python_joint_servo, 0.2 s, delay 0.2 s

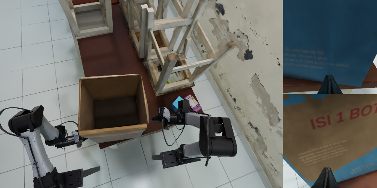R joints -13 92 23 -14 -67 -75, 219 -200 231, 25 89 -38, 94 -31 -11, 0. L joints 10 155 42 13 72 100, 219 185 50, 11 -95 -30, -99 -12 1, 0. Camera 46 -36 1065, 37 -14 -92, -18 -98 7
right.servo_j([-0.221, 1.602, 0.400, -0.241, -1.176, -1.317])
right.gripper.move(0.000)
left.servo_j([0.171, 2.713, 0.733, 0.225, 1.259, 1.748])
left.gripper.move(0.000)

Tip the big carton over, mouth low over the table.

right.servo_j([-0.239, 2.011, 0.392, 0.075, -1.229, -1.524])
